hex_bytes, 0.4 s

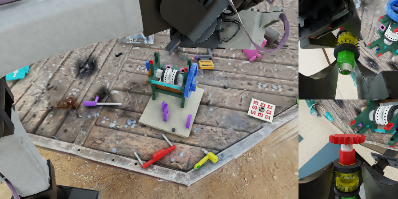R 74 293 449, -64 69 34, 38 67 -64, 47. L 56 261 403, 24 57 79, -10 82 -56, 26. Camera 558, -6 78 62, 100 8 0

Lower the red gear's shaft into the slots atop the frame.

80B8057FB8068057FAFB67FF7FD8077FF7F2B8EFFF
